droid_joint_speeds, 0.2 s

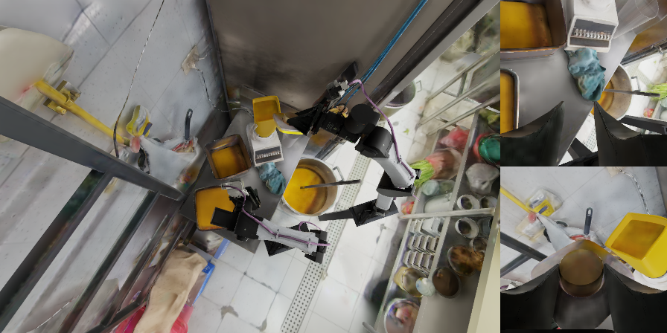R joints 43 116 151 -42 2 37, 384 150 497, 75 65 -10, 48 -65 -59, 52. L joints 57 77 82 -81 58 47, 231 346 271, 78 -36 -52, -16 -91 39, 34. Camera 98 386 1156, 25 -7 -96, -30 -95 -1

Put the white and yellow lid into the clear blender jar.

[-0.04, -0.17, -0.48, 0.47, -0.01, -0.68, 0.87, -0.06, -0.03, -0.12, 0.29, -0.59, 0.22, 0.55]
